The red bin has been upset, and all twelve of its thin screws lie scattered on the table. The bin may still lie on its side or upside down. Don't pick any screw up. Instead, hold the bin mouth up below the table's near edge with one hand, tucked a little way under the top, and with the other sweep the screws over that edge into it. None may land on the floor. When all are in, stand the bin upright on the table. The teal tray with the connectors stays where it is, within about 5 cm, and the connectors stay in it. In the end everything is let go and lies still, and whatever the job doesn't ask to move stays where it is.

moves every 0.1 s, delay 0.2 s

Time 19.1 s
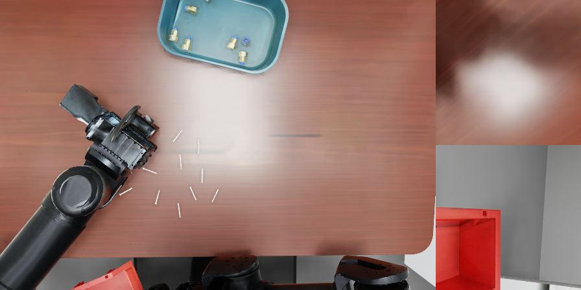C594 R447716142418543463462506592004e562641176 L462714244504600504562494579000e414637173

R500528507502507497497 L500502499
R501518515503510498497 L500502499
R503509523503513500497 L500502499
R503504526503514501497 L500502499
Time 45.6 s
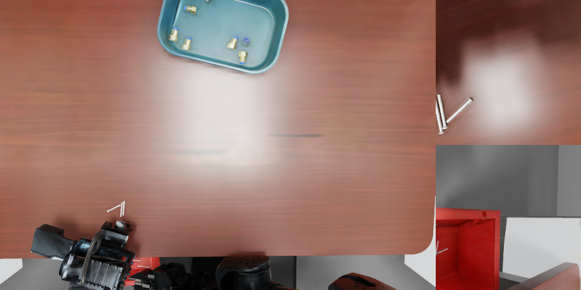C594 R451731157413549494492498600003e556641169 L451714190502600506527494596000e401615134

L495500471499492500500
L496500472499492500500
L497500473498493500500
L497500475499494500500
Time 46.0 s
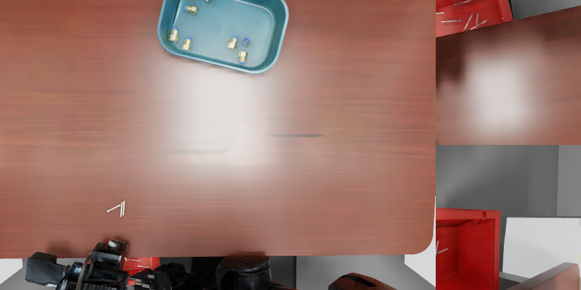C594 R451731157413549494492498600003e556641169 L448714179502600506516494599000e403609126

L498500485499497500500
L499500493
hold
hold
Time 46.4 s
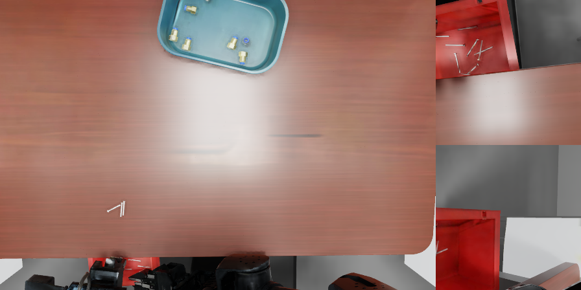C594 R451731157413549494492498600003e556641169 L447714172501600504511495599000e404606123

hold
L500493505
L500485509
L500489528
L501496543
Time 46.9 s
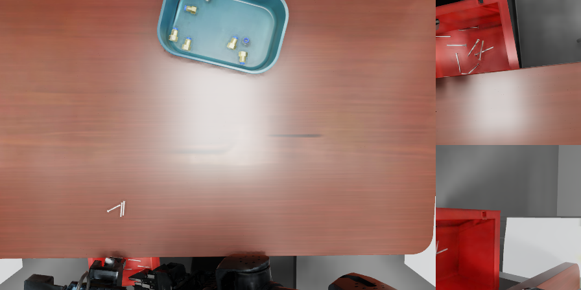C594 R451731157413549494492498600003e556641169 L447711174501600504511496599000e404607125

L502499567
L504499577503500500500
L502499572504501500500e515536530
L502499561503501500500e514529527
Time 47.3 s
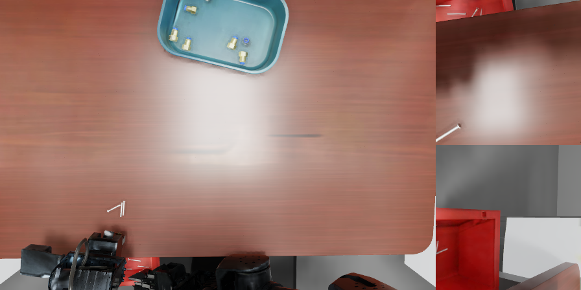C594 R451731157413549494492498600003e556641169 L448710194501600502512497599000e405616131

L500507536
L500514520
L501511505
L502503502
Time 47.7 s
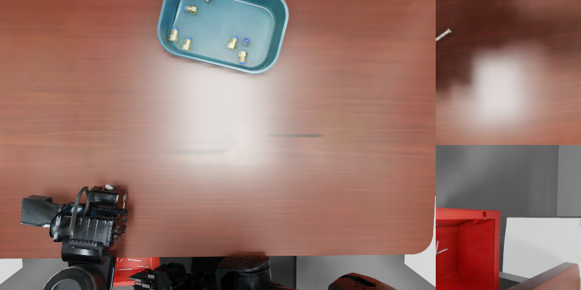C594 R451731157413549494492498600003e556641169 L448713210501600505512495599000e409625140

L500500491
L498500480
L496501468
L495500464
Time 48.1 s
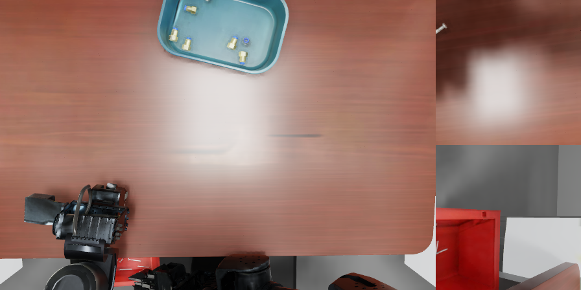C594 R451731157413549494492498600003e556641169 L448714209501600506512494599000e409624139

L495500465
L496500468
L496500471
L496500471
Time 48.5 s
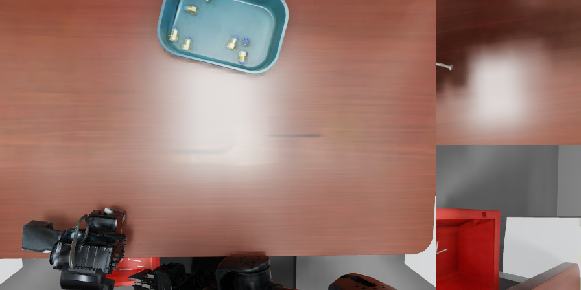C594 R451731157413549494492498600003e556641169 L447714196501600506512494599000e407618132

L495500471
L496500470e500481483
L496500470e501481484
L496500470
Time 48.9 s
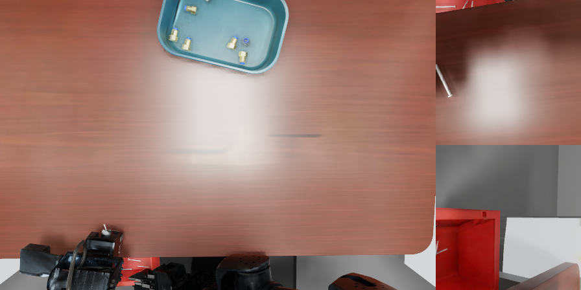C594 R451731157413549494492498600003e556641169 L445714186501600506513494599000e405611127

L496500473
L496500474499501500500
L498500484
L499500493
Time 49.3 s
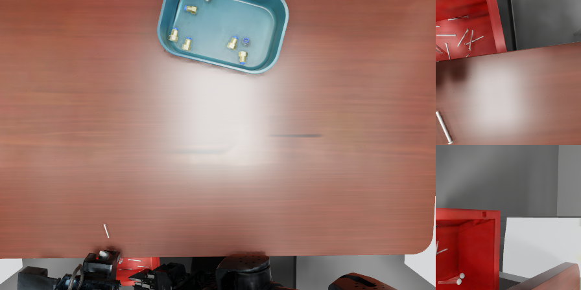C594 R451731157413549494492498600003e556641169 L444714174501600506513494599000e405605122

hold
hold
hold
hold
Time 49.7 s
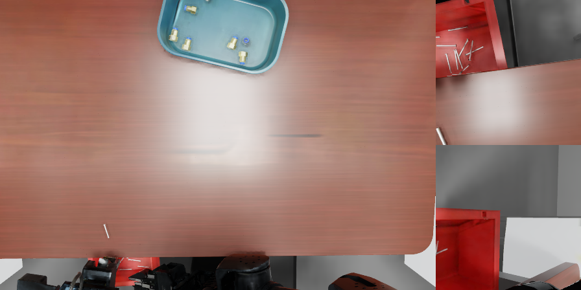C594 R451731157413549494492498600003e556641169 L444714173501600505513495599000e404603121

L499494502
L499487504
L497489517501496500500
L495495528501492500500
R492500500 L493499545501488500500
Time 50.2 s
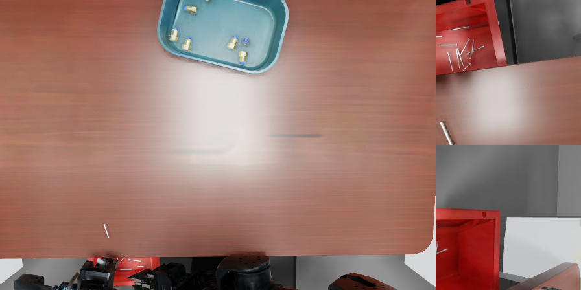C594 R451731157413549494492498600003e556641169 L443710174501600504511496599000e404604122

R485500500499500499497 L492499555501485500500
R488499500 L493500552502487500500
R496500500 L495501542502490500500e518525511
R502502500 L497508524502494500500e515517506
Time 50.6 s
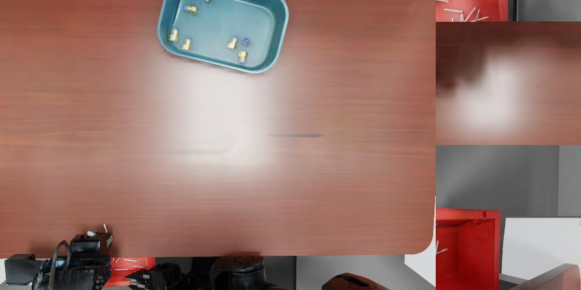C594 R448731157413549493492499600003e553641169 L440710189500600504496496600000e408611124

L499513512
L500509503
L501503503
L502500493
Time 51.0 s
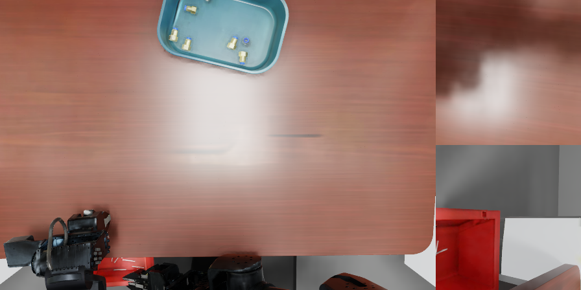C594 R448732156414550493492499600003e553641169 L439713197500600506489494599000e412617127

L503500483
L504500474
L505500472
L505500471
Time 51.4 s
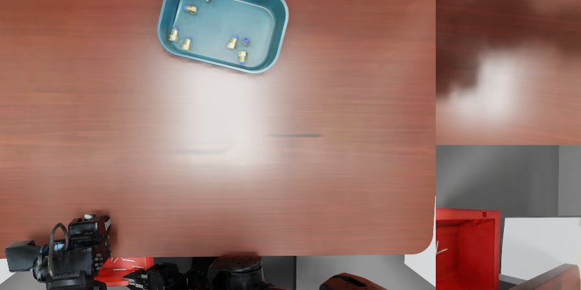C594 R447731157414550493492499600003e553641169 L439714194500600506489494599000e413615125

L505500470
L504500470
L504500470
L505500472e508485486
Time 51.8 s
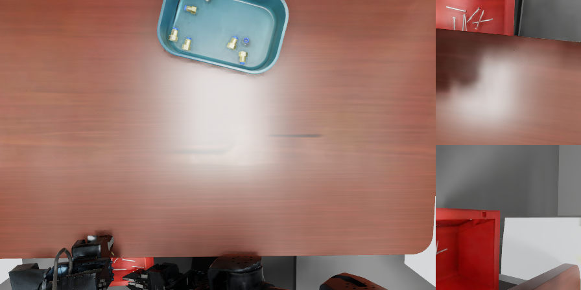C594 R448731157414550493492499600003e553641169 L441714183500600507489493599000e413609120

L505500473e509486487
L502501484
L500501494
hold
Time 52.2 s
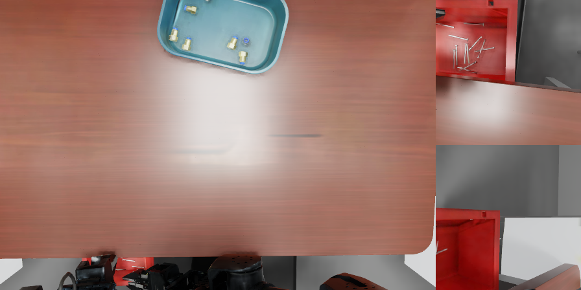C594 R448731157414550493492499600003e553641169 L442714173500600506489494599000e415603115

hold
hold
hold
R499500490499496500497 L499492505502501501500
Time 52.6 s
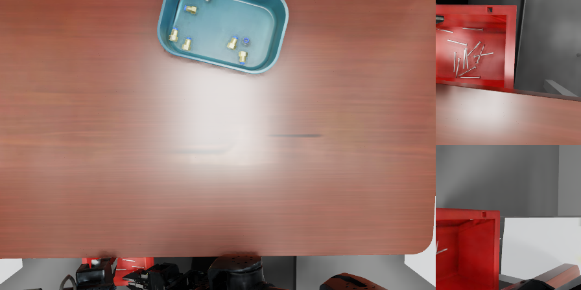C594 R448731157414550493492499600003e553641169 L442714172500600506489494599000e414602114

R498500481498492500497 L497483511503503501500
R497499473497488499497 L494477526506505502500
R495497469496485499497 L489475541510507504500
R494488476497488501497 L487477551511508505540
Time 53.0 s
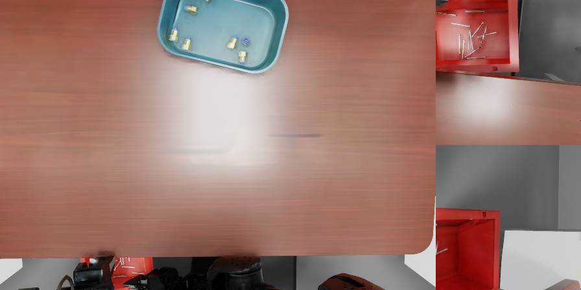C594 R448732151415550485484502599003e552641169 L441710176499600509492491599000e413601115

R494482485498492502497 L486480556510508505540
R496471494499494504497 L486482560510508505539
R496463499499496505497 L485482561510508505519e493519518
R495458502499497506497 L485482561510508506507e494520520
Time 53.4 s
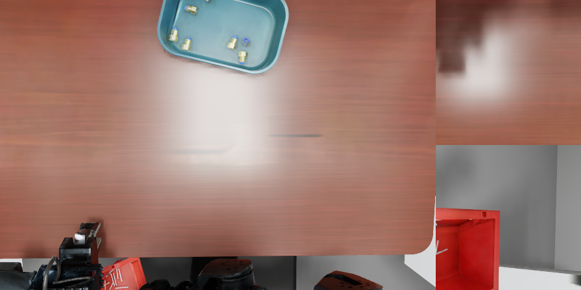C594 R445726142417548470469507595003e553641170 L436701196494597523503477597035e408604119

R495458501498497506497 L484482561509507506500
R495456501498497506497e520498498 L485481561508507506500
R495455502498497506497e518498496 L484480560507507506500
R496461508498499505497 L485479557506506505500
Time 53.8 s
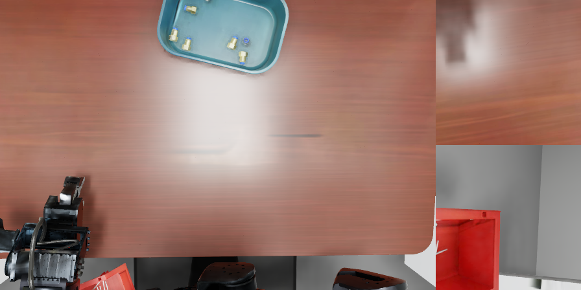C594 R443707141416539464463506593003e563641171 L430693222489593536518466592047e404613130

R497470514500499504497 L485478555506506505500e492517530
R500485531502502502497 L489483542504504504500e496513523
R501496547503504500497 L491487530503502502500
R504503554504505498497 L497493516
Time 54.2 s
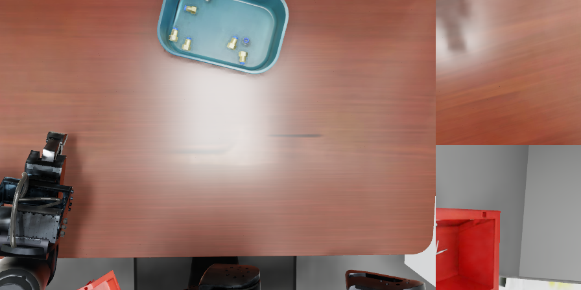C594 R442694147414533463462505592003e568641173 L424686242486589543527462588047e400619140

R503502555504506497497 L498497506
R503503554504506496497
R503503554504506496497
R503504554504506495497
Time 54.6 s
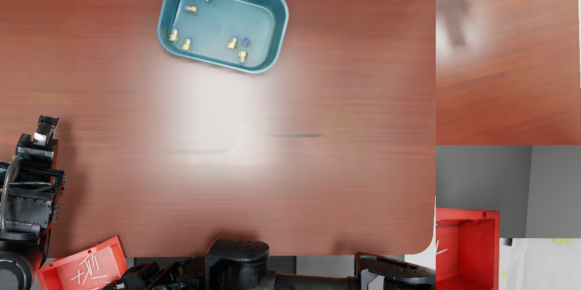C594 R443695165413538470468503595003e571640177 L424684245486589544528461587047e399620144

R503505554505506494497
R503506548504506495497
R502506541504505495497e496500507
R500509523502503497497
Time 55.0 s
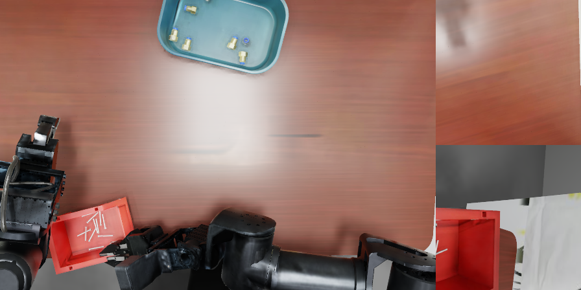C594 R445697187414547480478500597003e571640183 L424684245486589544529461587047e399620144

R498511510
R500510501
R500504501
hold
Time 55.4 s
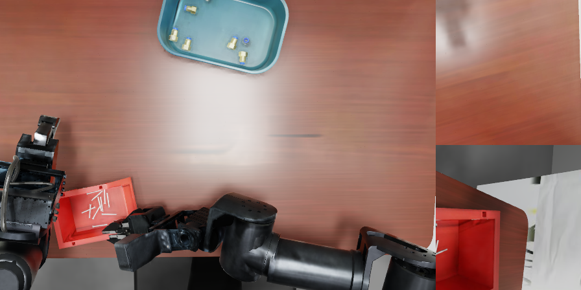C594 R445701193415549483480499598003e570640184 L424684245486589544529461587047e399620144

hold
hold
hold
hold
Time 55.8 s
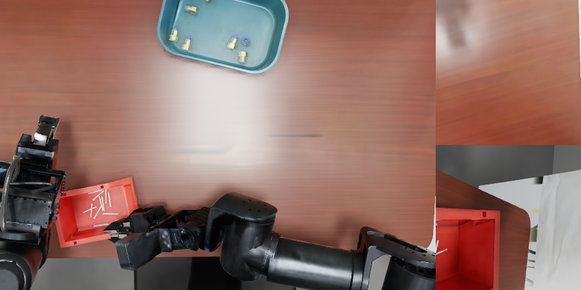C594 R445701193415549483480499598003e570640184 L424684245486589544529461587047e399620144

R500501501501500500529
R500501501501500500529
R506495501500500499538
R513489503500500499522
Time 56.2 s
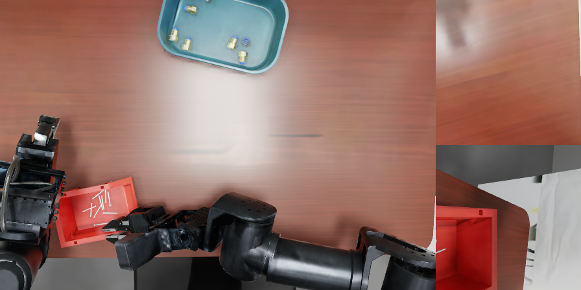C594 R445701194414549483480499598017e570640184 L424684245486589544529461587047e399620144

R523479505500499500512
R531473506
R527476506
R521483505
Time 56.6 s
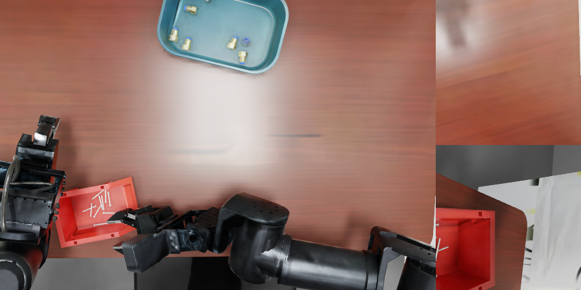C594 R452693195415550483480499598047e577638184 L424684245486589544529461587047e399620144

R511492502
R505498500
hold
hold
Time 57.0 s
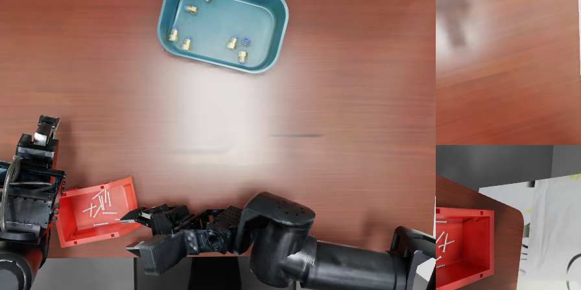C594 R457689196415549483480499598047e584636185 L424684245486589544529461587047e399620144

hold
hold
hold
hold
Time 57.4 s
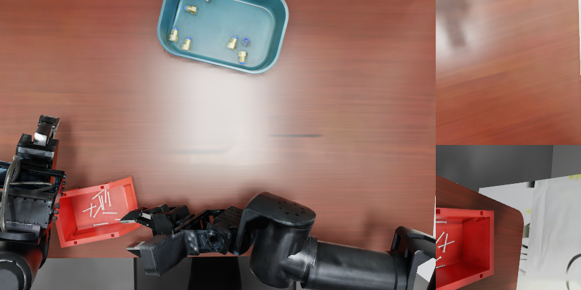C594 R457689196415550483480499598047e584636185 L424684245486589544529461587047e399620144

hold
hold
hold
hold
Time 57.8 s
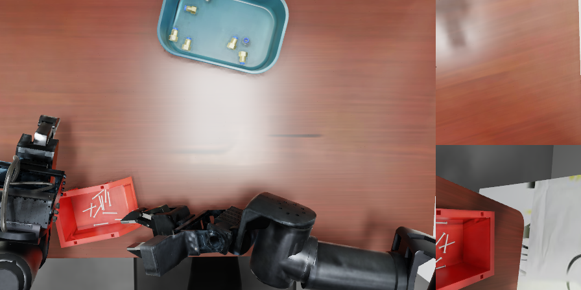C594 R458689196415550483480499598047e584636184 L424684245486589544529461587047e399620144

hold
hold
hold
hold
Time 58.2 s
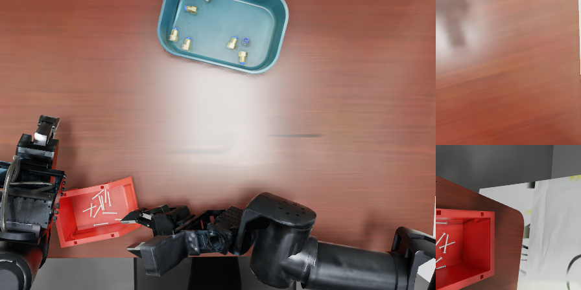C594 R458689196415550483480499598047e584636184 L424684245486589544529461587047e399620144

done
